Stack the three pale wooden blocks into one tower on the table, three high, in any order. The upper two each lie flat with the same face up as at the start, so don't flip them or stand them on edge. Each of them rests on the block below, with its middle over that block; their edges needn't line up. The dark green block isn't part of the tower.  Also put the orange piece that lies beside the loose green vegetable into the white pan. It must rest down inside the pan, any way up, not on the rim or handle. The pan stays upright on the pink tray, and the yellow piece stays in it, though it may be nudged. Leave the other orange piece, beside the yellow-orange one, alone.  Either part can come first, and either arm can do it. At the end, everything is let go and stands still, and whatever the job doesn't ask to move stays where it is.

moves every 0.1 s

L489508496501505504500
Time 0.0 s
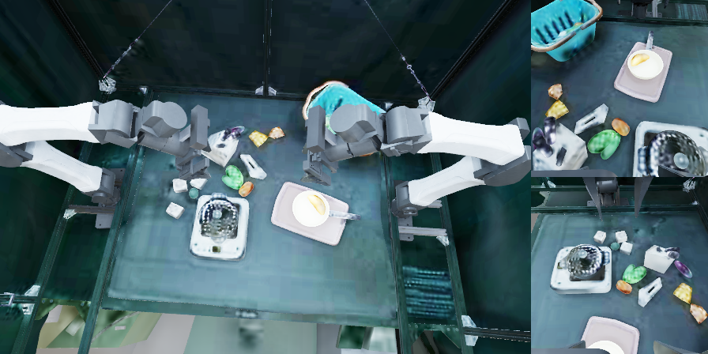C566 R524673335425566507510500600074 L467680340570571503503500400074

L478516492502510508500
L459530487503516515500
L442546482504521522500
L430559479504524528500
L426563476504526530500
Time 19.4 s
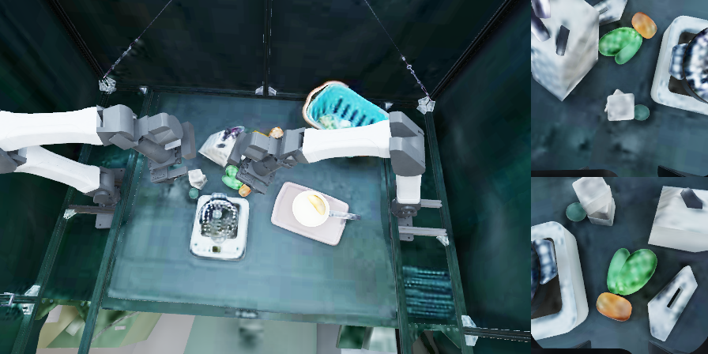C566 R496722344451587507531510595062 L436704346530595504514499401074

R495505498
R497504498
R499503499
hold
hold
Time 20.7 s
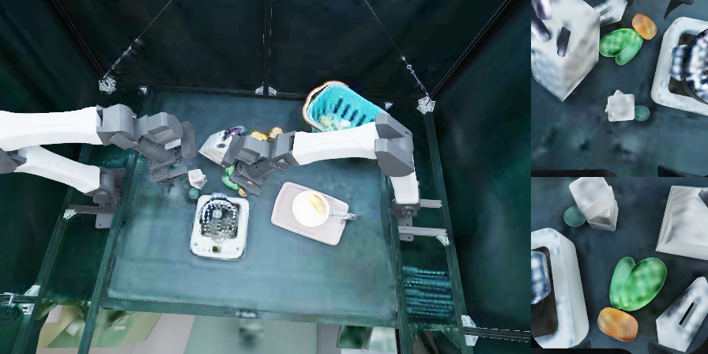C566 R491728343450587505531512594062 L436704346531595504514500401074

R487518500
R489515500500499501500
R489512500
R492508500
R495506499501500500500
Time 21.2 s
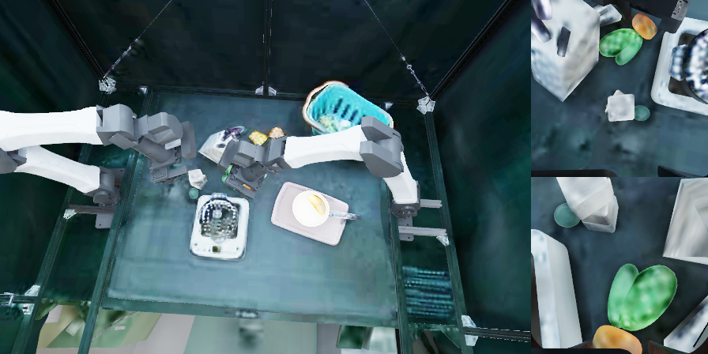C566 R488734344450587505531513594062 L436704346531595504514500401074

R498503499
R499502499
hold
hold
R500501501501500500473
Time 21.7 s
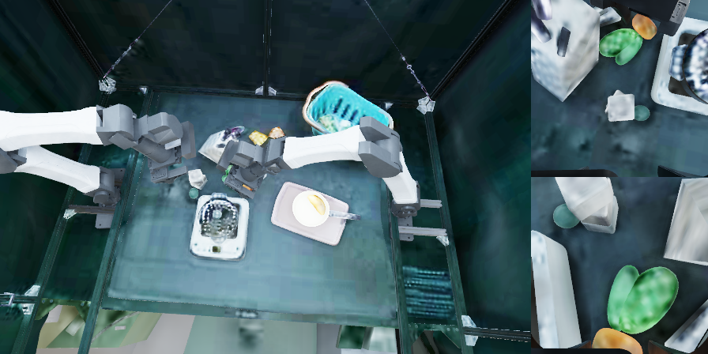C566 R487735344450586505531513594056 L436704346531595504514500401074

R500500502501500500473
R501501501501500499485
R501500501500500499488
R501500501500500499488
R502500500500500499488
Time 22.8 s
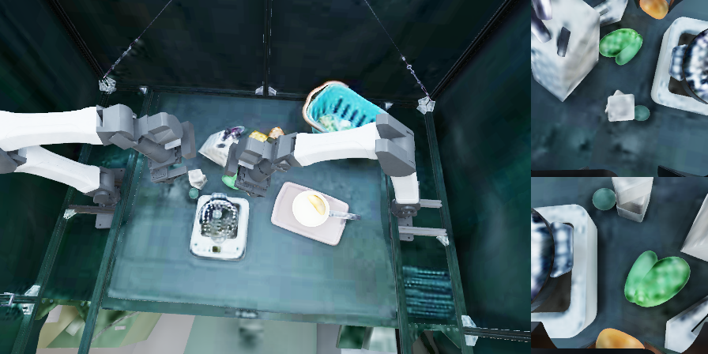C566 R495727340450586493506512599048 L436704346531595504514500401074

R569472467498457500490
R574482467498457497490
R578487466498457495490
R581487465498457494490
R576487464498456498490
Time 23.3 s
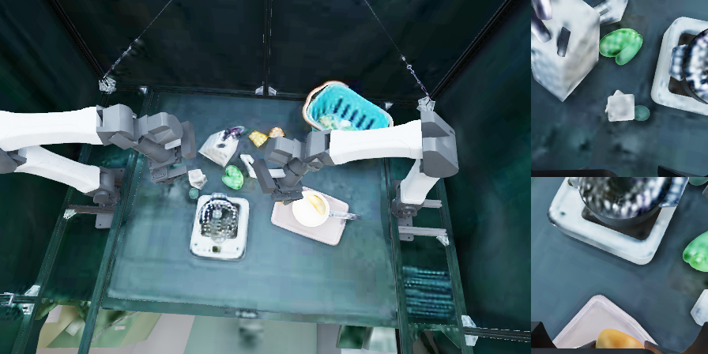C566 R516719329459587471461512591048 L436704346531595504514500401074

R570488465499456501490
R556501473498468500490
R545514480498480497490
R531516488498489496490
R522510491498493497490
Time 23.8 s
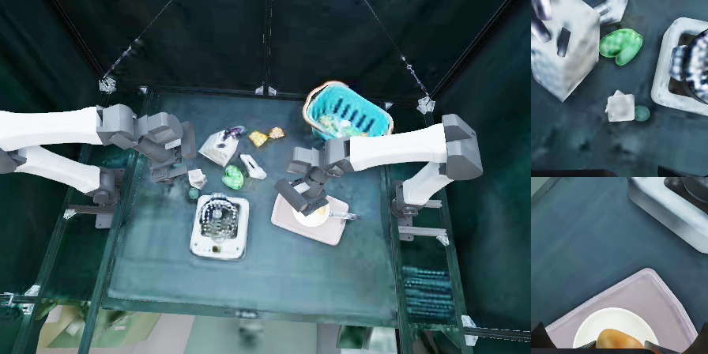C566 R530720322470587460437514577048 L436704346531595504514500401074

R513501493498495500490
R512499493498495500490
R512500493498496500490
R512500493498496500490
R511499494499496500490
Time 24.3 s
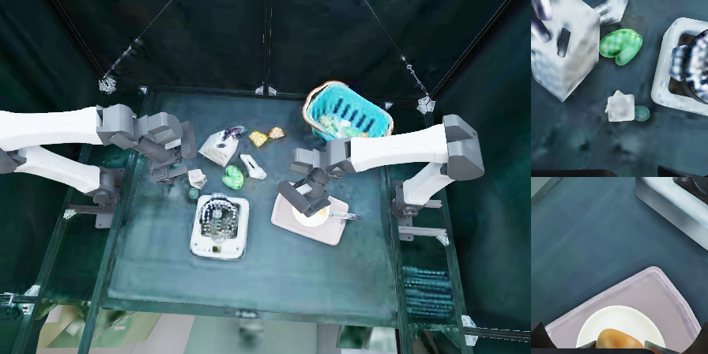C566 R532720321471586459435514575048 L436704346531595504514500401074

R506498495
R504498498
R504501499
R504502500
R504501500
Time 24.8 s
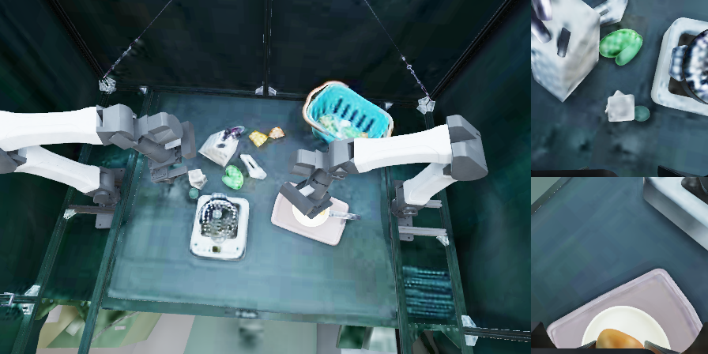C566 R533720320472586458433514573048 L436704346531595504514500401074

R502501501
hold
hold
hold
R496508501500501502490
R493516501500501504490
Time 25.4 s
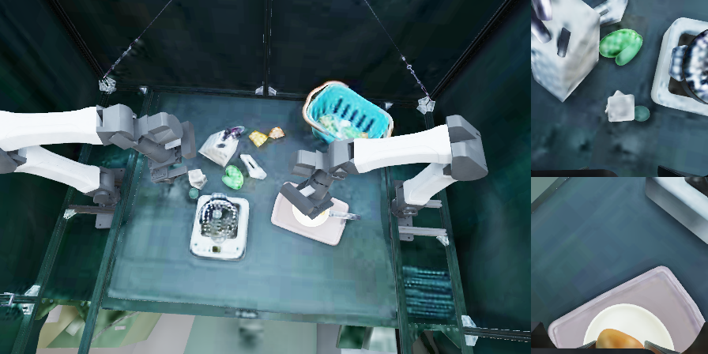C566 R535721319473586457434515573048 L436704346531595504514500401074

R492523502500501504490
R486524502500501506490
R487521502500501505490
R491519502500501502490
R492514502
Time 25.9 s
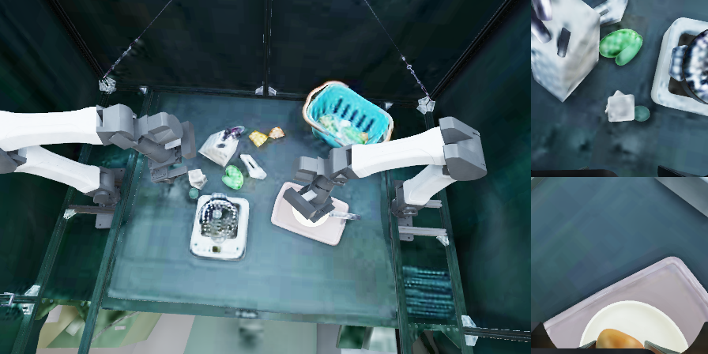C566 R537729319474587457434516573048 L436704346531595504514500401074

R491510502
R490507502
R490507502
R490507502
R490506502
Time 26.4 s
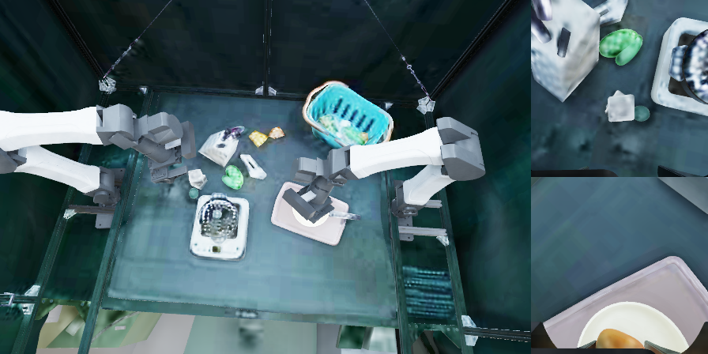C566 R536729319473586457434516573048 L436704346531595504514500401074

R492505502
R494502501
R496500501
hold
hold
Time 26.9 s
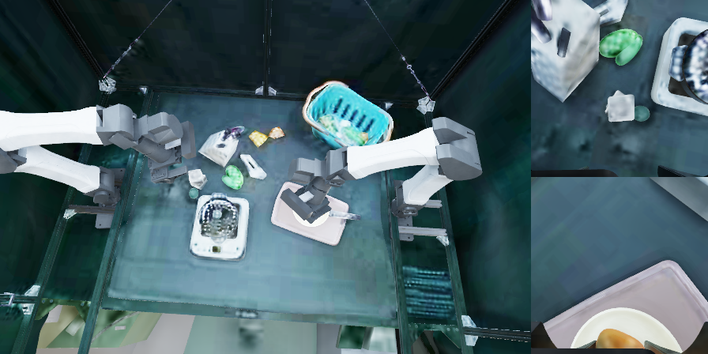C566 R534731320472586458433514573048 L436704346531595504514500401074

hold
hold
R500500500500500500514
R500500500500500500510
R500500500500500500507
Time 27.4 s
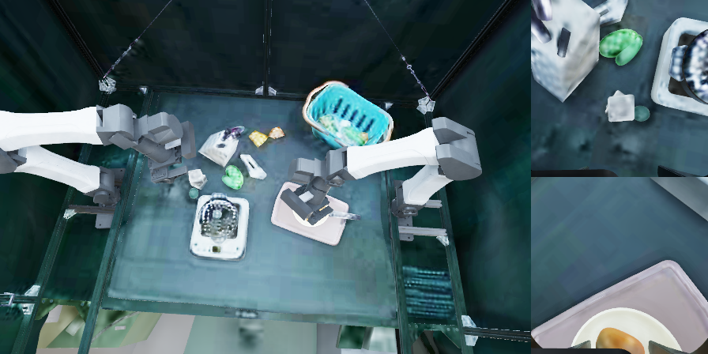C566 R534731320472586458433514573062 L436704346531595504514500401074

R500500500500500500495
hold
hold
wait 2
R506490500499500497500
R511481500499500494500
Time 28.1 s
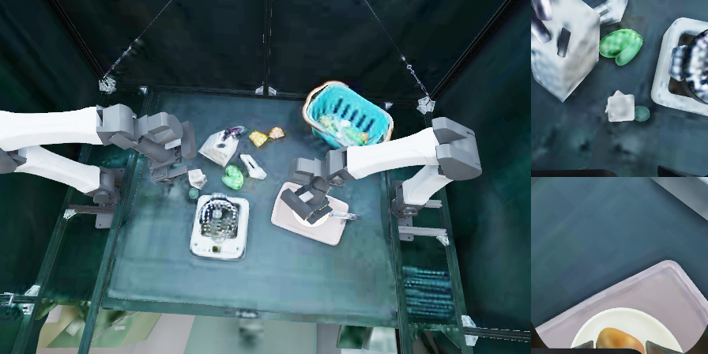C566 R535731319473586457434515573056 L436704346531595504514500401074

R517462502499500494500
R519444503499500495500
R533439503500499498509
R548441501500498499509
R549456500500499501508
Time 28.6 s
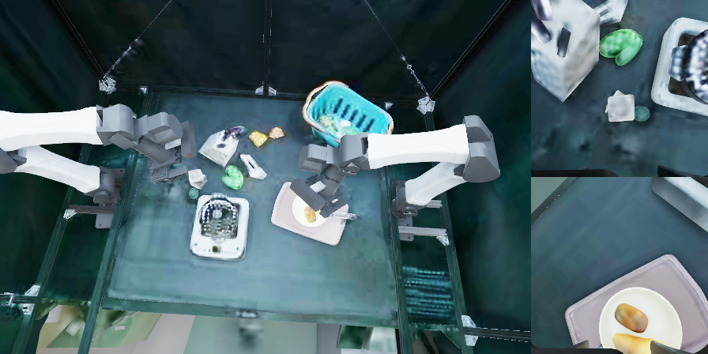C566 R542714320473586457434516574067 L436704346531595504514500401074

R540470501500499502500
R527485500
R520497500
R516501499500499496500
R514501499500499497500
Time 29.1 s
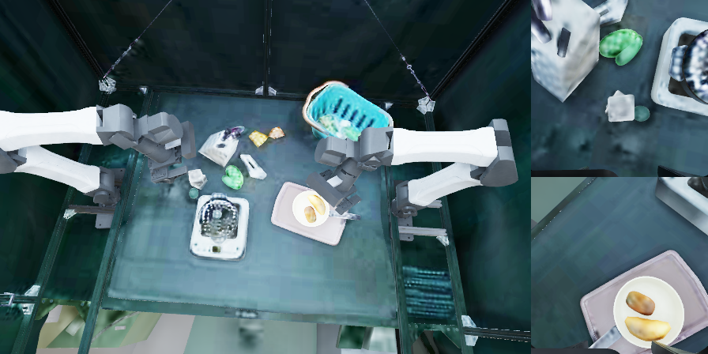C566 R547708321469585458434513574069 L436704346531595504514500401074

R513500499500499497500
R513500499
R511499500
R507499500
R503499500
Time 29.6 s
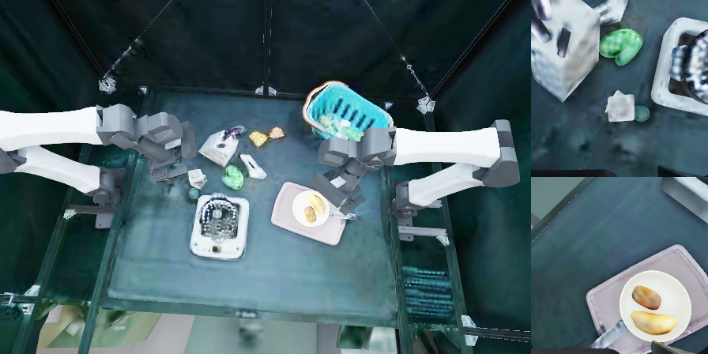C566 R550708320472586457434515574069 L436704346531595504514500401074

hold
hold
hold
hold
hold
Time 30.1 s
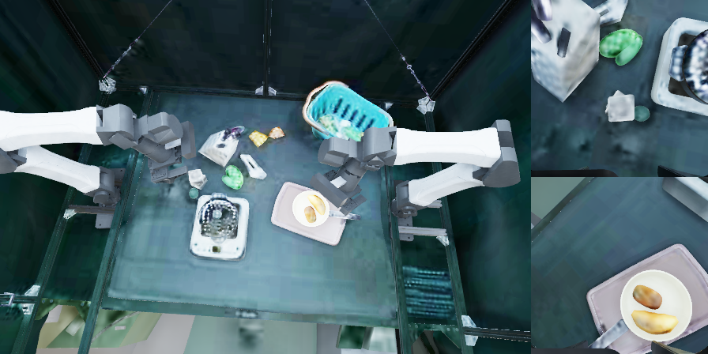C566 R550708320472586457434515573069 L436704346531595504514500401074

hold
hold
hold
hold
hold
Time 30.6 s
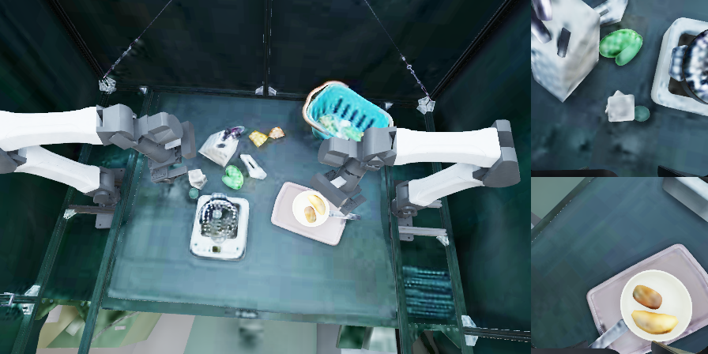C566 R550708320472586457434515573069 L436704346531595504514500401074

hold
hold
hold
hold
hold
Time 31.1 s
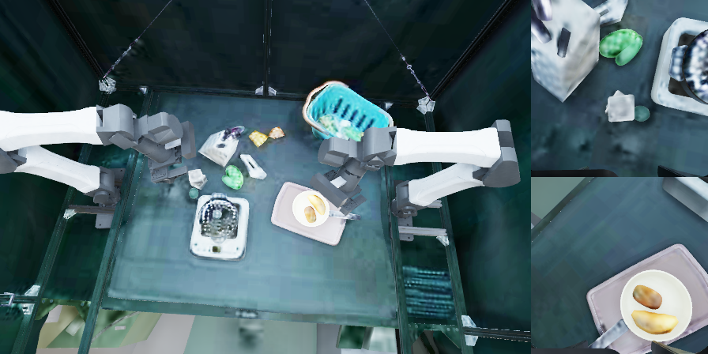C566 R550708320472586457434515573069 L436704346531595504514500401074

done
